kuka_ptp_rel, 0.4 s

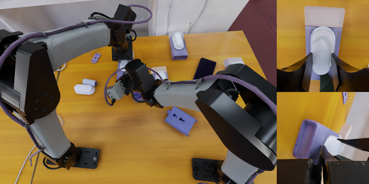R joints 48 117 60 25 -7 -85, 363 111 49, 47 70 -54, 43 35 83, 0. L joints -23 117 89 -38 -13 -25, 429 122 66, 45 6 -89, 10 -100 -2, 35. Camera 54 -1 569, 39 8 -92, 8 -100 -5

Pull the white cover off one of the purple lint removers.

R: PTP_REL {A1 0.04, A2 -0.07, A3 0.16, A4 -0.22, A5 0.06, A6 -0.44}
L: PTP_REL {A1 -0.17, A2 0.04, A3 0.14, A4 -0.01, A5 -0.25, A6 -0.17}
L: GRIP(17.7)
